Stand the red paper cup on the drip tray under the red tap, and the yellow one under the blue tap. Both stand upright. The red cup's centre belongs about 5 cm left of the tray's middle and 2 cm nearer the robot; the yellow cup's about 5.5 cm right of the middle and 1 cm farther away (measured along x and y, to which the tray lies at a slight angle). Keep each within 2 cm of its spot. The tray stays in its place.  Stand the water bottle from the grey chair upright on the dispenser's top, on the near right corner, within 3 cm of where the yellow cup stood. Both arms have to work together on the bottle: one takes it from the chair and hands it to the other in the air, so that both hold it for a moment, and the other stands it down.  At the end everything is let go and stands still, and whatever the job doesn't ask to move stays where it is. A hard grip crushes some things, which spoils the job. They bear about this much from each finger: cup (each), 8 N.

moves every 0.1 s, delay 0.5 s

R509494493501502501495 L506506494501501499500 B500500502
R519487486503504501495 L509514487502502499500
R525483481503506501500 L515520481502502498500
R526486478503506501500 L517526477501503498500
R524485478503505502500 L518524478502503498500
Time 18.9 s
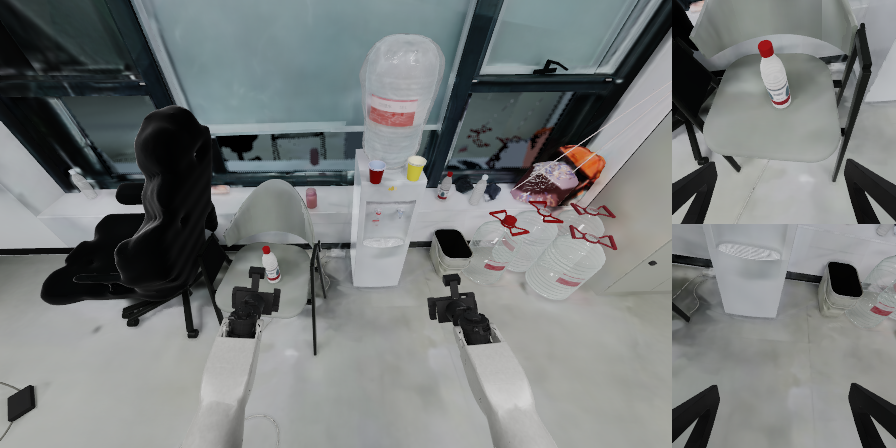C543 R589686359508563578599483503089e582654208 L440681364490558581599516500089e450654211 E500544

R513492486502503501500 L509516486
R514491487502504501500 L508517485501501498500
R517486484503505502500 L513518483502502498500
R524481480504506502500 L517521480503503498500
R517490485502504501500 L513520482
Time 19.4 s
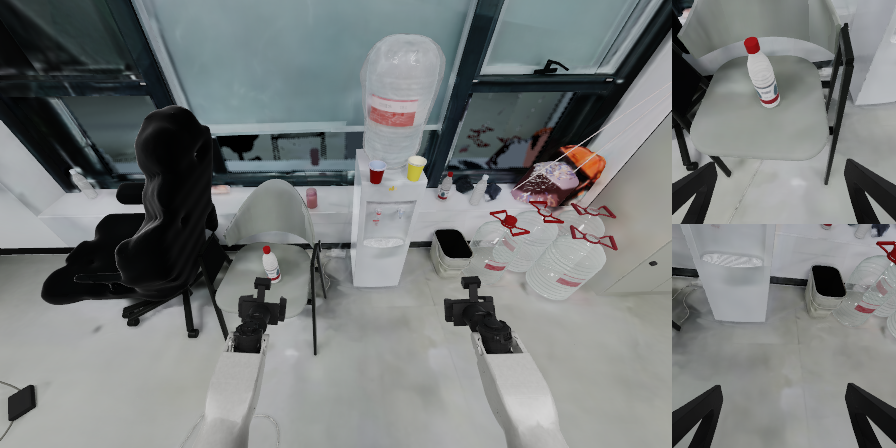C543 R599679353513559580599484495085e582654202 L447686359495554584599514497089e452654205 E500544

R515491485502504501500 L511520482500502499500
R518486483503504501500 L513519482502503498500
R524481480504505502500 L515521480503503498500
R517490485503504501500 L511519483
R516491486503504501500 L512521482500502498500
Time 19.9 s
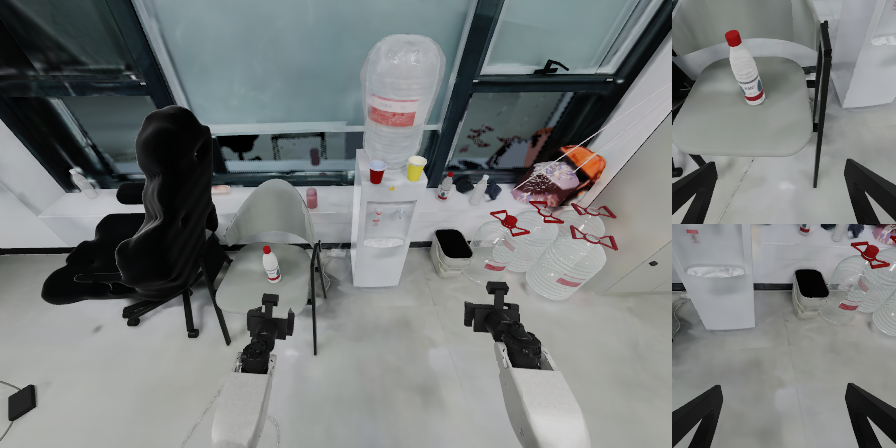C543 R609672345518556581598487487085e582653194 L454693352499550587599511495089e454654197 E500544

R517487484503504502500 L514520481502503498500
R523482480504506502500 L516521480503503498500
R518489486502505500500 L511518483
R515490486502504501500e501497490 L511520482500502499500
R517487484503504502500e501497488 L514519482503503498500
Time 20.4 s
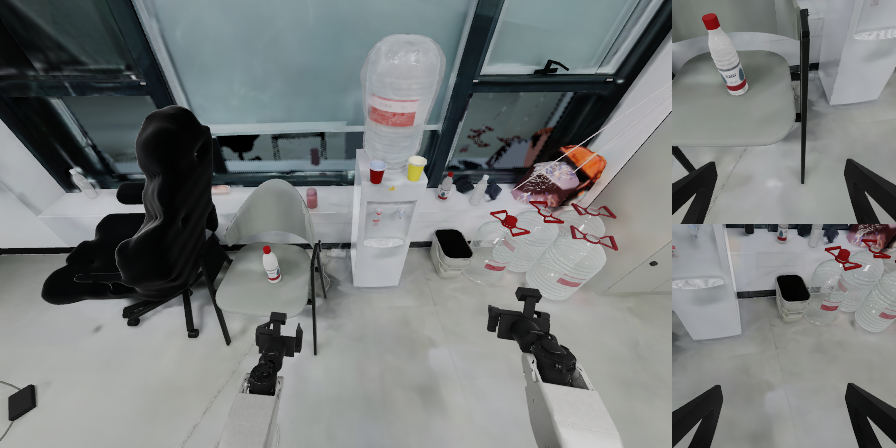C543 R620665338524552582597489479085e581652188 L460701344504547588599508491089e456653190 E500544

R525483479504505501500 L516521479503503498500
R519489485502504500500 L512518483
R514490487502504501500 L511518483500502499500
R514489486503504502500 L511517484502503498500
R518487484503505502500 L511516485502503499500
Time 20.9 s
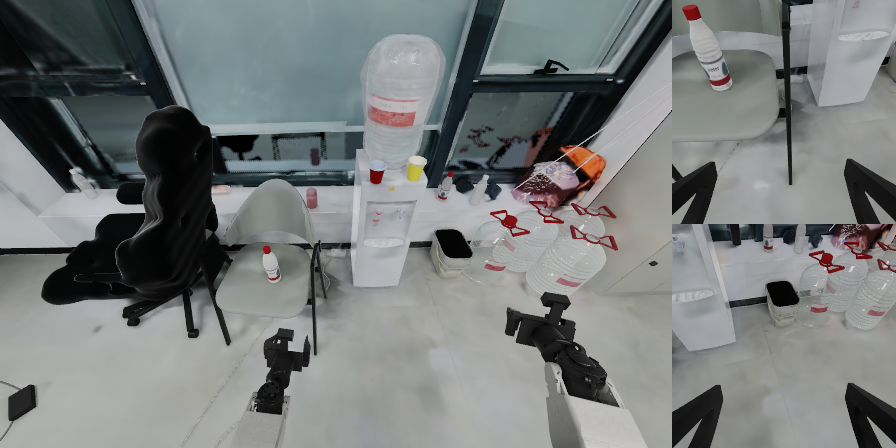C543 R628659331527549583596494472085e580651184 L467707338509541591599505488089e458652185 E500544

R517491486502504501500 L510515486501502499500
R508495492e504498493 L506512488
R506496493501502501500e505497493 L504510491
R507497493 L504508492501501500500
R508495493501502500500 L504507492
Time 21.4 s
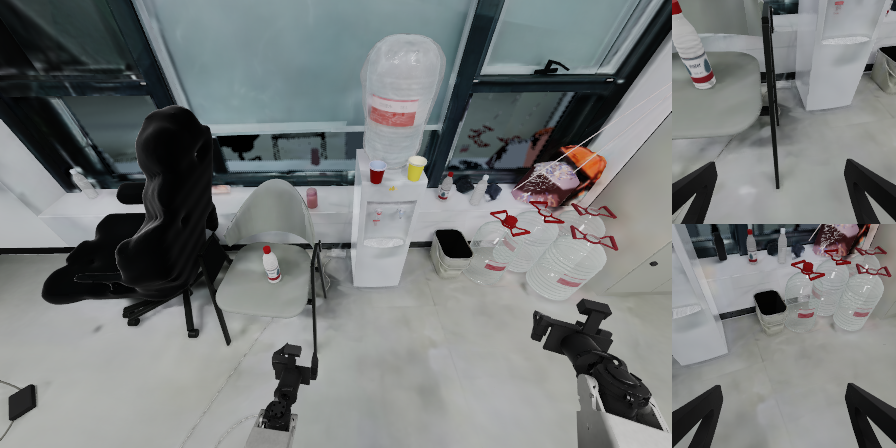C543 R639651323534545583593496464085e580650180 L474713332514537592599502484089e459651181 E500544

R507496494 L504508492
R505497495 L503508493500501500500
R505497495501502501500 L503507494
R506497495 L502507493500501500500
R504498496e505498495 L502506494
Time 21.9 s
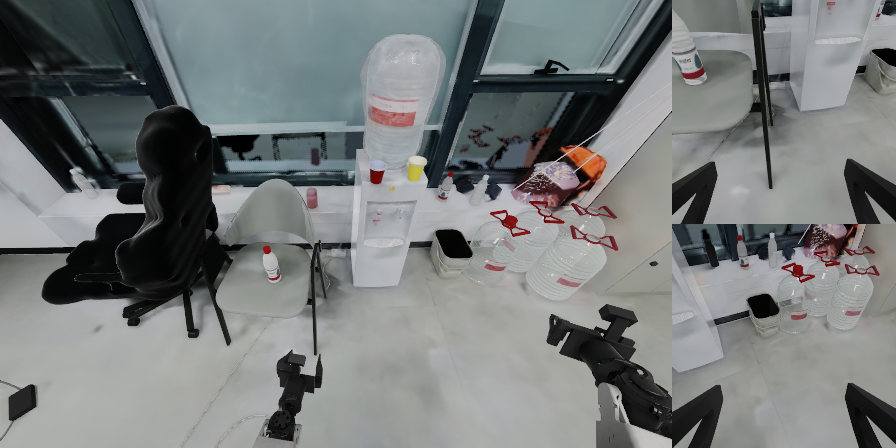C543 R643648319536544582592499461085e581650178 L477717328516535592599500483089e460651180 E500544

R502499498e506498495 L501505495
R502500498 L501504496
L500503497
L500503497
L500503497
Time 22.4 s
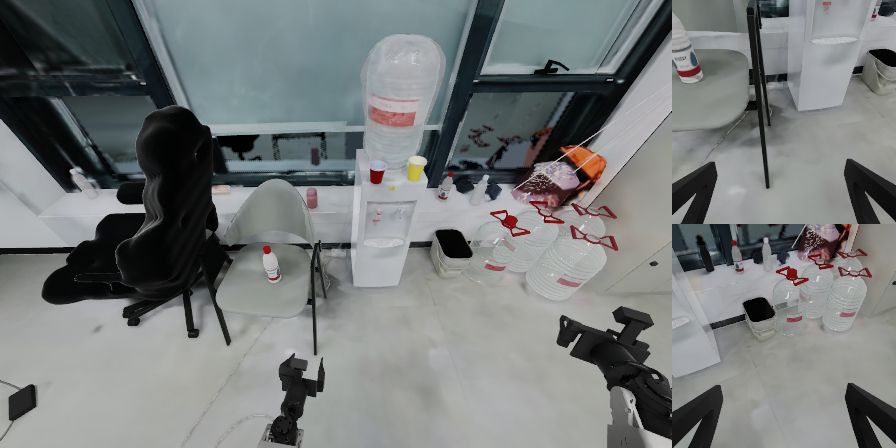C543 R646646317537543582591500459085e581649177 L478719326517534593598500482089e460651179 E500544

L499502498
hold
hold
hold
B505499503
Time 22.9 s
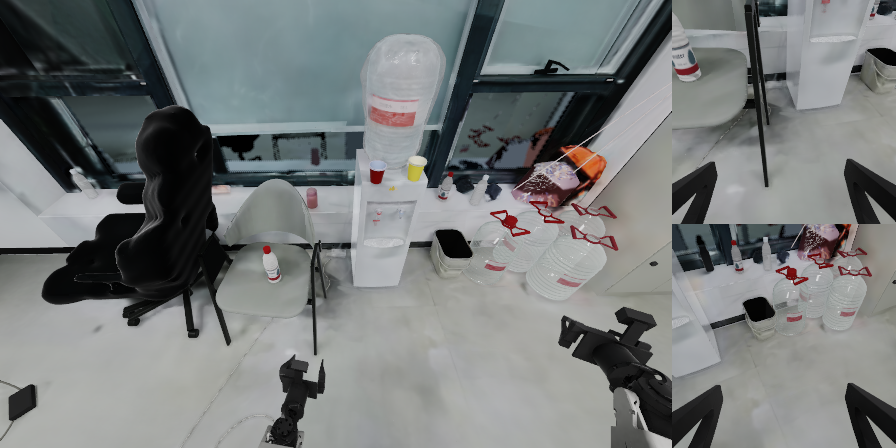C543 R647646317537543582591500459085e582649176 L479720325517534592598500482089e461651179 E500544

B510498506
B514497507
B518496509
B519495509
B519494510
B519494510
B519494510
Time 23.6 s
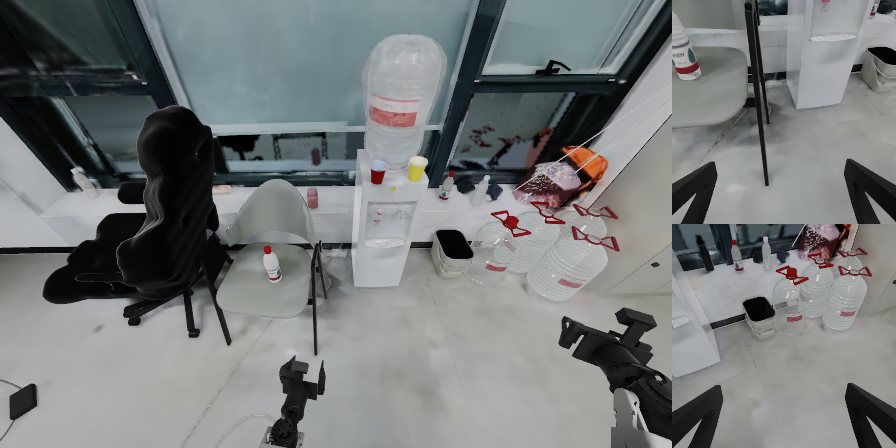C543 R647646317537543582591500459085e583649177 L479720325517534592598500482089e461650179 E500544

B519494510
B520494509
B520494509
B520494509
B519494510
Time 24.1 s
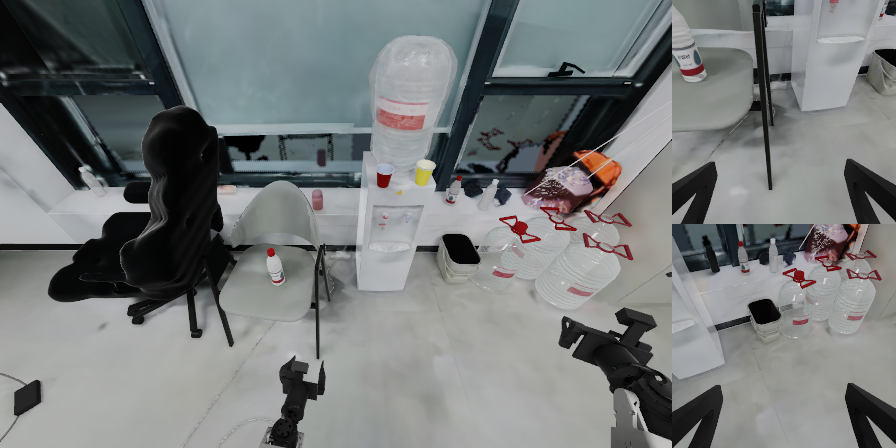C544 R645649319537543582591500459085e580651178 L477723327517534592598500482089e459653181 E500544

B519494510
B519494510
B519494509
B519494509
B519494510
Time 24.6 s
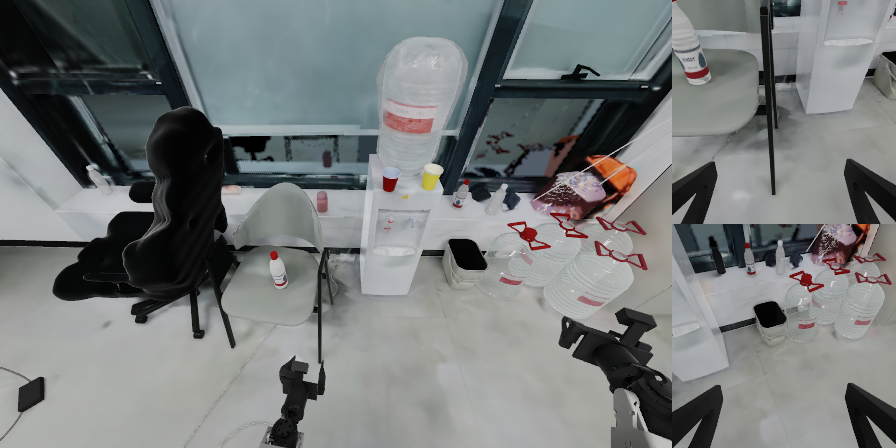C543 R646642319538543582591500458085e581645178 L478716328518534592598500481089e459646182 E500544

B519494510
B519494510
B519494509
B520494509
B520494509
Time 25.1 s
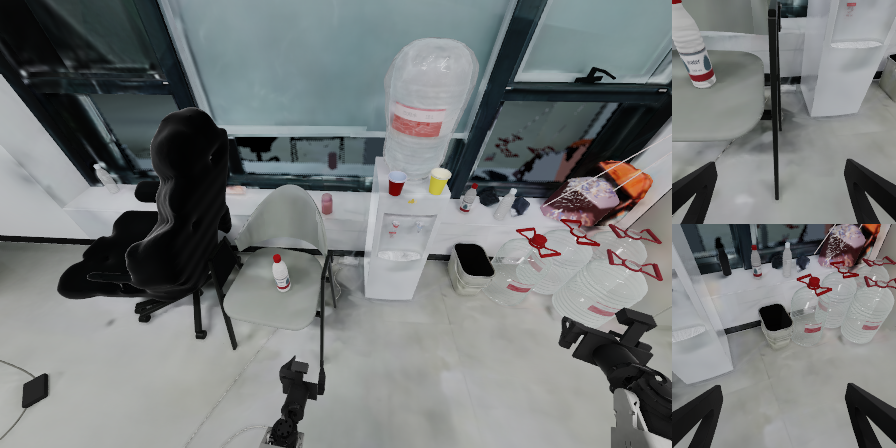C543 R647647318538543582591500458085e582650178 L479722327518534592598500481089e460652181 E500544

B520494510
B519494510
B519494510
B519494510
B519494509
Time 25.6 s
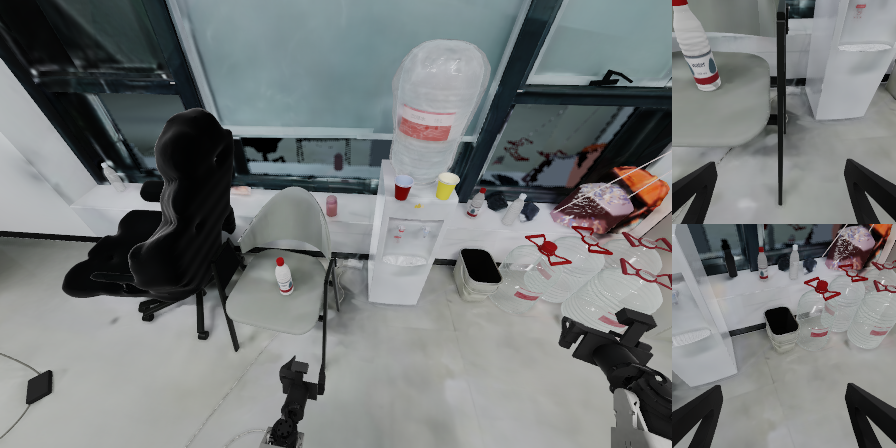C543 R646645319537543583592500460085e583648178 L478720325516534593598500483089e461650179 E500544

B519494509
B519494509
B519494509
B519494510
B519494510
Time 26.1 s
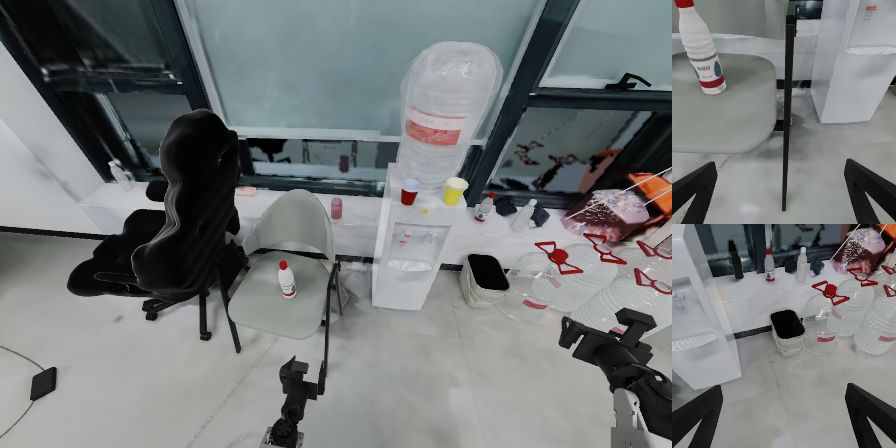C543 R647650317536543583592500460085e585653175 L479724322516534593599500483089e463654175 E500544

B519494510
B519494509
B519494509
B519494509
B519494510
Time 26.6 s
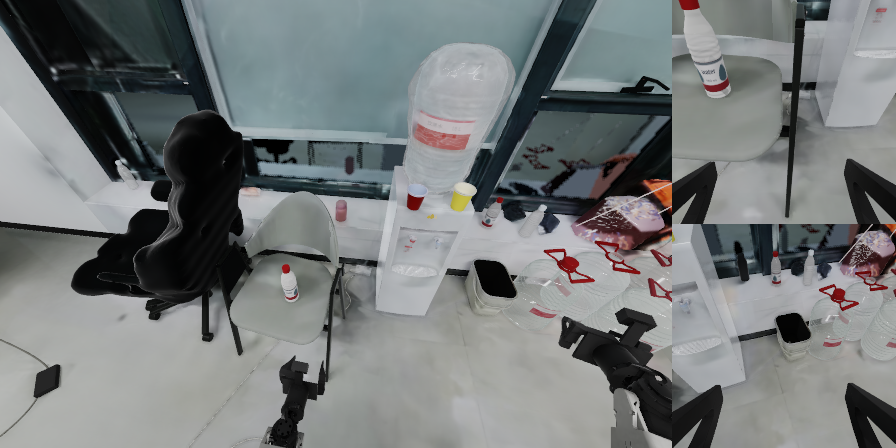C544 R645646317537543582591500459085e580649176 L476720325517534592598500481089e458650179 E500544

B519494510
B519494510
B519494509
B519494509
B519494509
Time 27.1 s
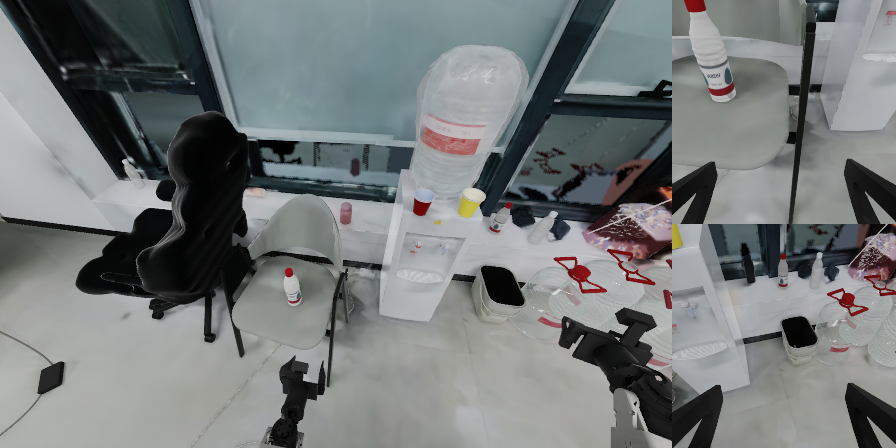C543 R645647318537543582591500459085e581649177 L477721325517534592598500482089e459651179 E500544

B519494510
B519494510
B519494510
B519494510
B519494509
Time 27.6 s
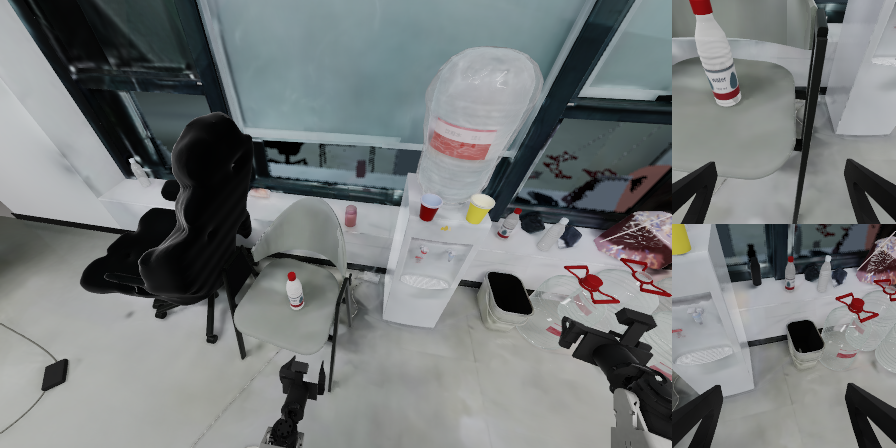C543 R644643320536543583592500460084e582646178 L476717325516534593599500483089e460648179 E500544

B519494509
B519494509
B519494510
B519495510
B519495510
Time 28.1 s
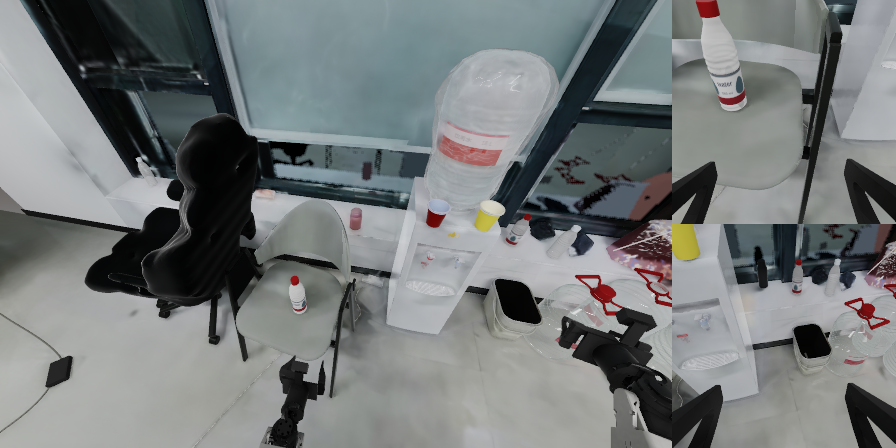C544 R648646319537543583591500460084e585649178 L480721326517534593598500482089e463651179 E500544

B519495509
B519495509
B519495510
B519495510
B519495510
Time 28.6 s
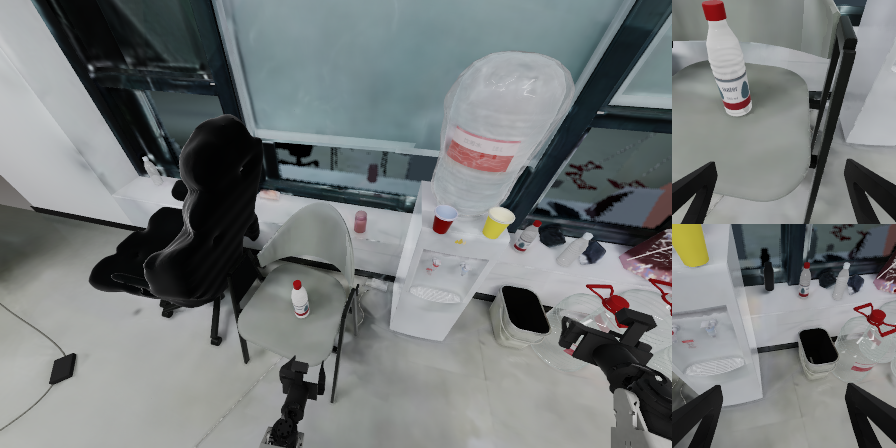C543 R647645321537543582591500459084e583648180 L479720328517534592598500482089e461650181 E500544

B519495509
B520496509
B520496509
B520496509
B520496510
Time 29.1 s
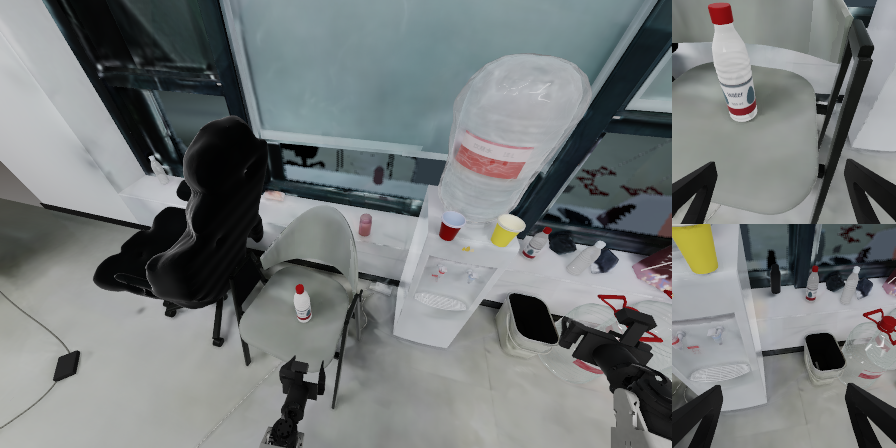C544 R644649320537543582591500459084e580652180 L476723328517534592598500482089e458653182 E500544

B520497510
B520497510
B520497509
B520497509
B520497510
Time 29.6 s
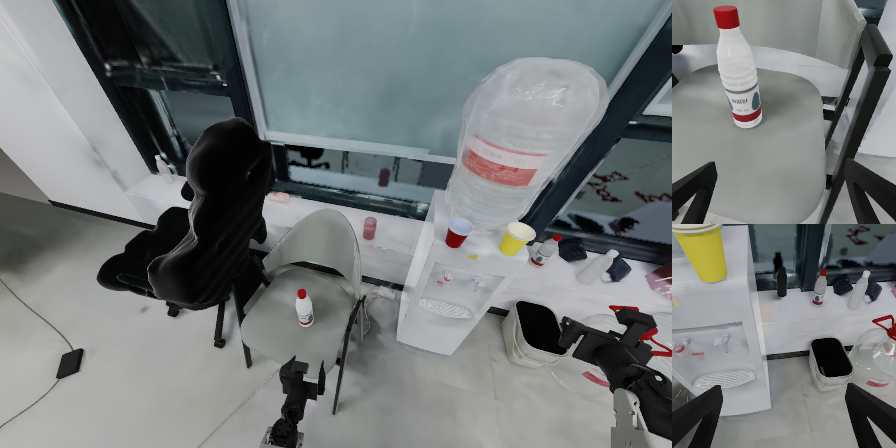C544 R646649317537543582591500459084e581652176 L477723325517534592598500481089e459653179 E500544

B520497510
B520497509
B519497509
B519497509
B519497510
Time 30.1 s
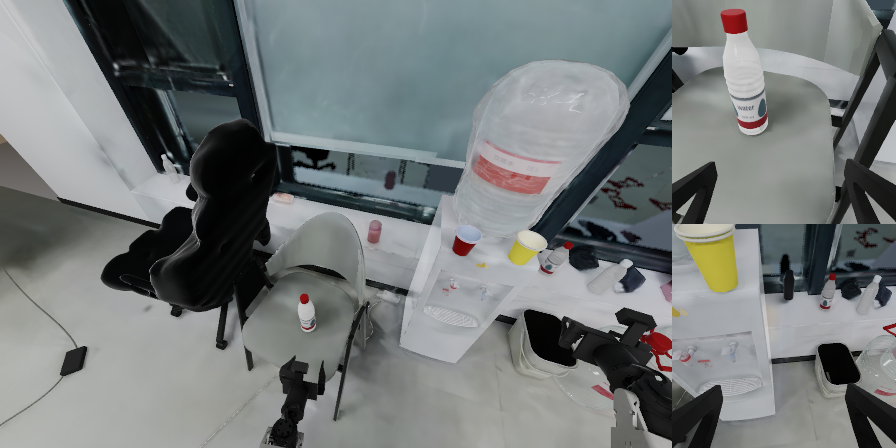C544 R647652319536543583592500460084e584655178 L478726325516534593599500483089e462656178 E500544

B520497510
B520497510
B520497509
B520497509
B520497510
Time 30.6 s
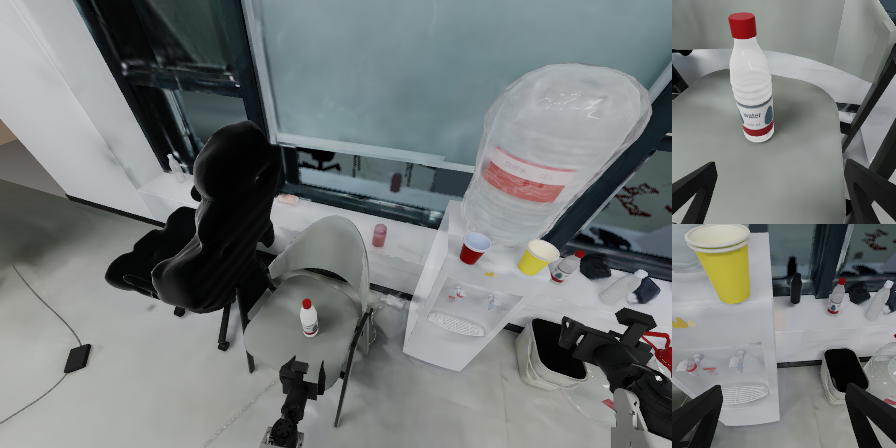C544 R646649315538543582591500458084e581652175 L478723324518534592598500481089e459654178 E500544

B520497510
B520496510
B520496509
B520496509
B520497509
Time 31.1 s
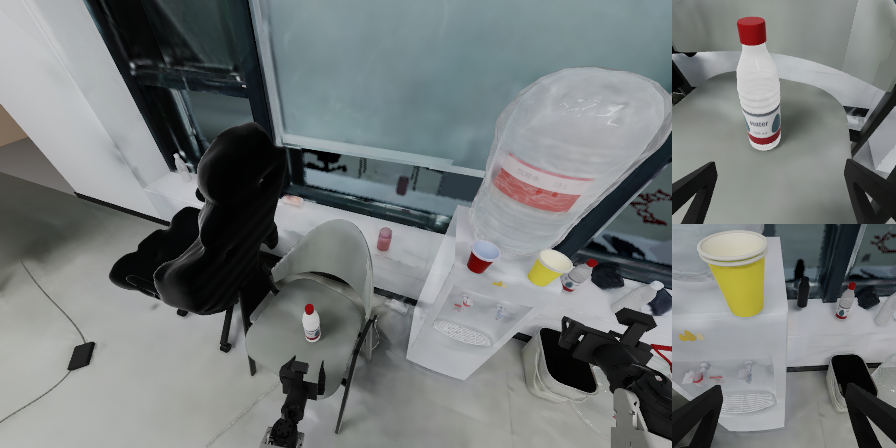C543 R647641319537543582591500459084e583644178 L479715326517534592598500482089e462645180 E500544

B520497509
B520497510
B520497510
B520497510
B515498506
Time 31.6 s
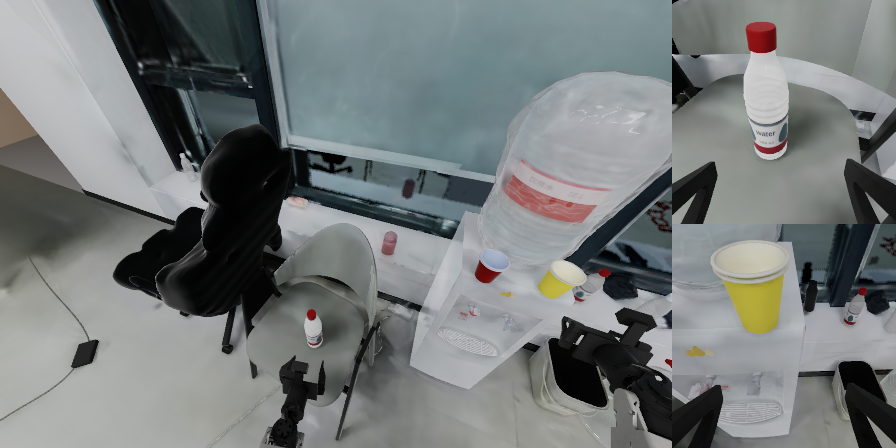C543 R647645318536543583592500460084e584648177 L479719324516534593598500483089e462650178 E500544

B510499503
B506500501
hold
hold
hold
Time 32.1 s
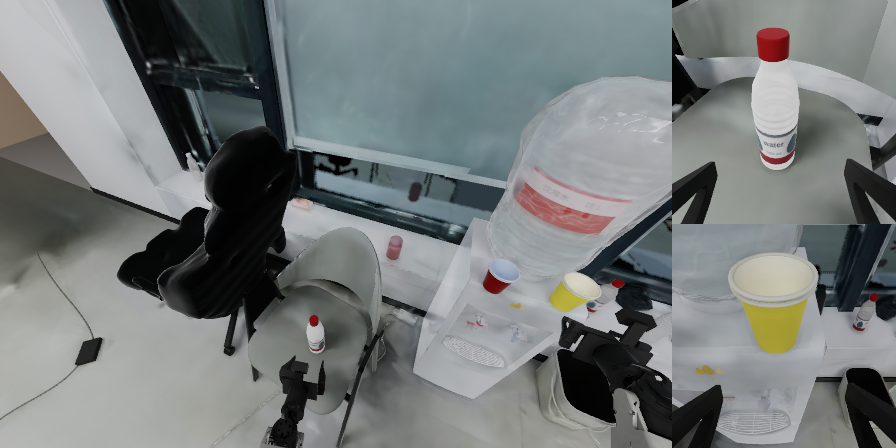C543 R646647315537543582591500459084e583650173 L478721322517534592598500482089e461651175 E500544

R504502512
R509505525
R512505533
R513503531
R511502524
R509503519e516500515
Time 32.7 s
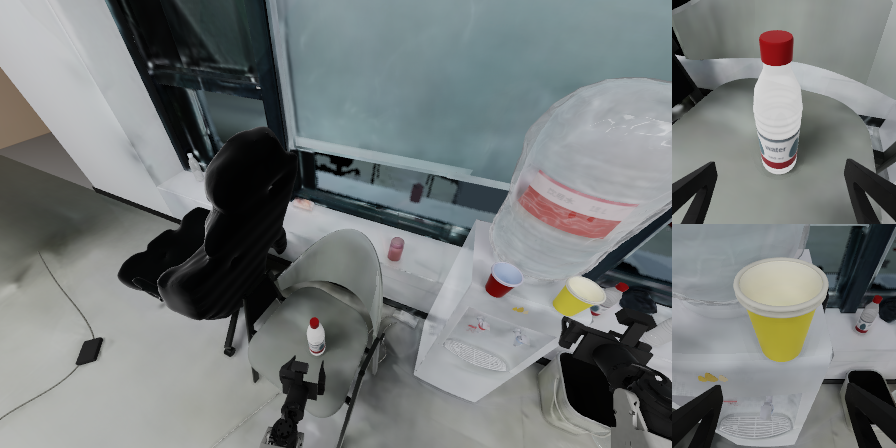C543 R647647314537543582591500459084e583650174 L478721321517534592598500482089e461651175 E500544

R506503512e514499507
R505501510
R505500509
R505501509
R505502508
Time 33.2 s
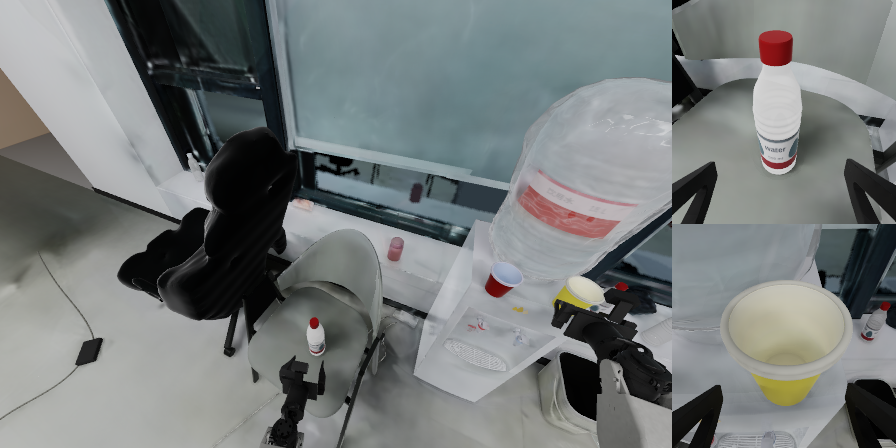C543 R651649327537543583591500459084e588652185 L478721321517534592598500482089e461651175 E500544

R504501508
R503501508
R503501508e511498504
R503501506e511498501
R503500503
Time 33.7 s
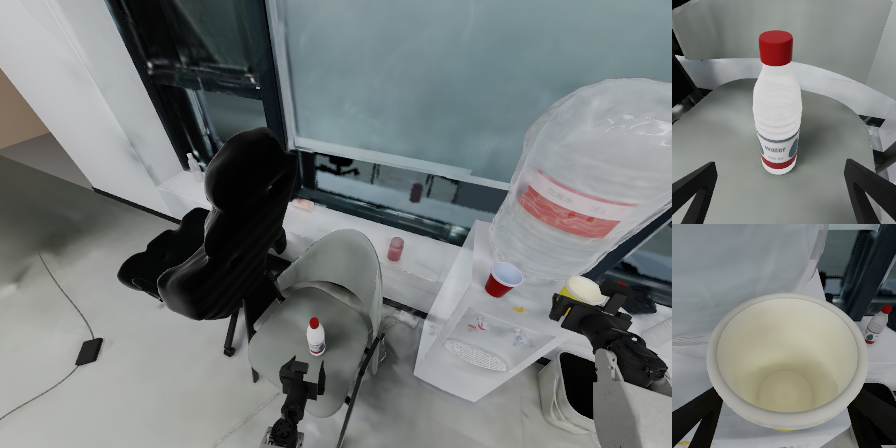C543 R653649331537543583591500459084e592652189 L478721321517534592598500482089e461651175 E500544

R502500500
R501502499
R501502500
hold
hold
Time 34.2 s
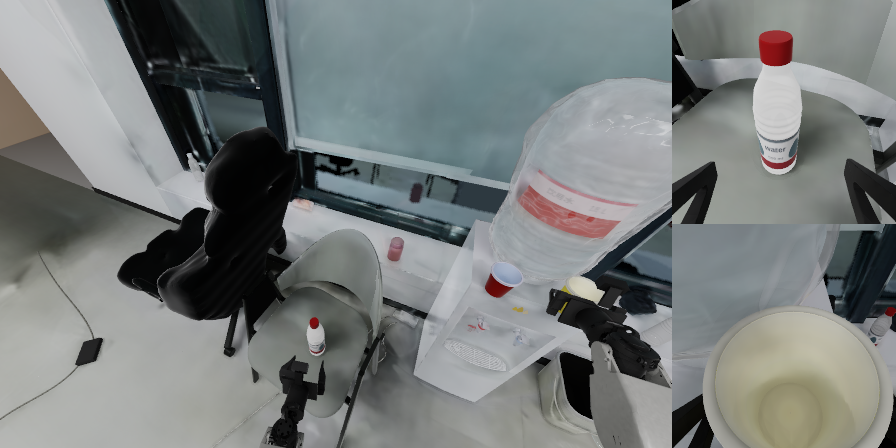C543 R654650335537543583592500460084e596652191 L478721321517534592598500482089e461651175 E500544

hold
hold
R500500500500499500479
R500500500500499500479
R500500500500500499490
hold
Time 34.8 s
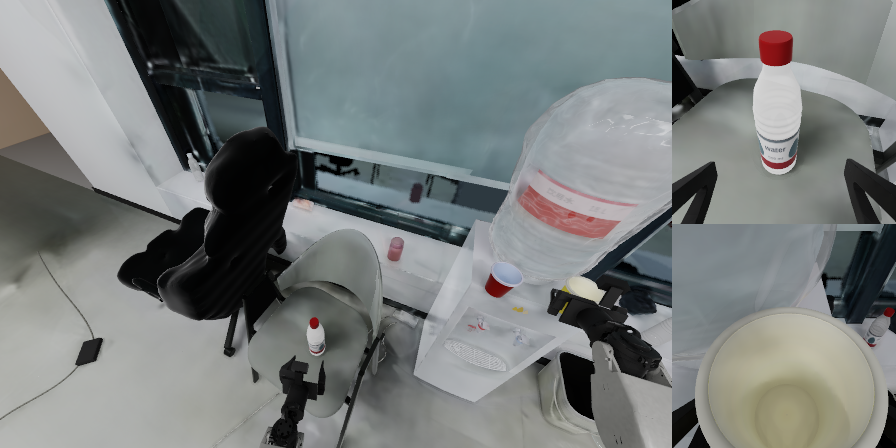C543 R654650335537543583591500460084e596651191 L478721321517534592598500482089e461651175 E500544

hold
hold
R496493491
R492486482
R487490471
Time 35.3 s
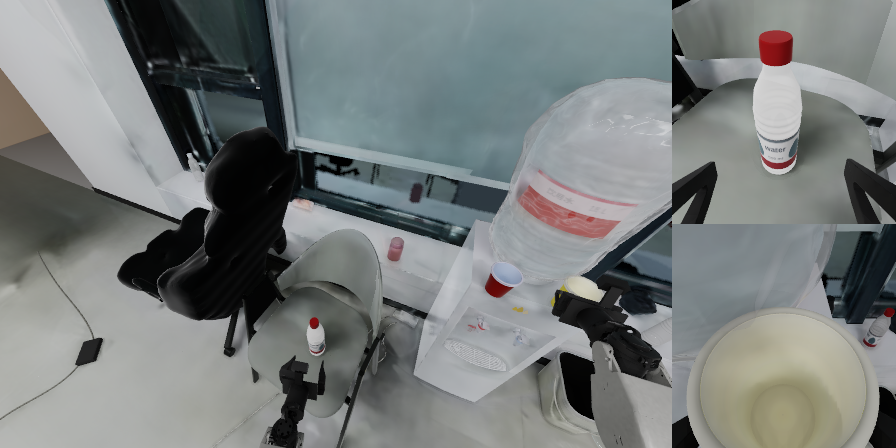C543 R654650335537542583591500460065e596651191 L478721321517534592598500482089e461651175 E500544

R484499466
R482507463
R483515465e487491460
R484519469e488490461
R486522470
R489529480
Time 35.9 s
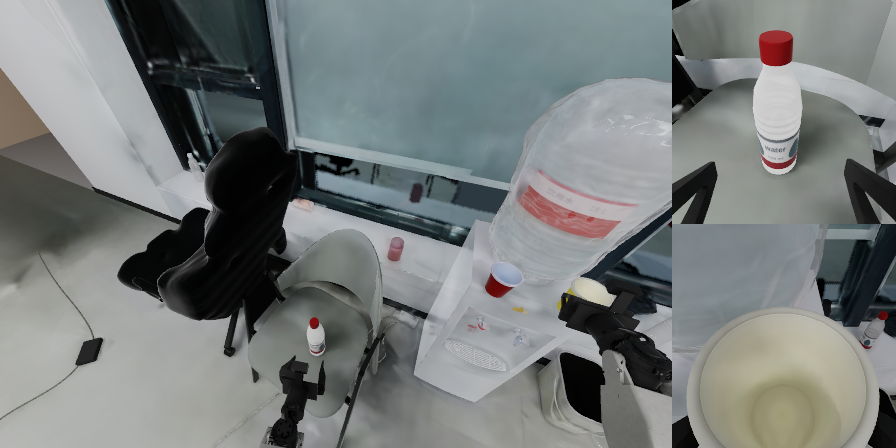C543 R652645328537541583592499460065e594651185 L478721321517534592598500482089e461651175 E500544

R491536489
R493539494
R497525496
R498524497
R497532499
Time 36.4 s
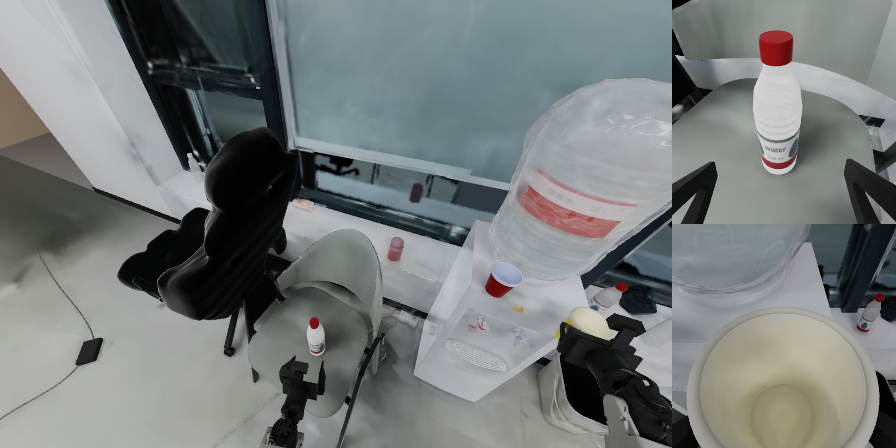C543 R645653313537542583591499459065e588647168 L478721321517534592598500482089e461651175 E500544

R496536500
R496528499
R497525499
R497528500
R497536500
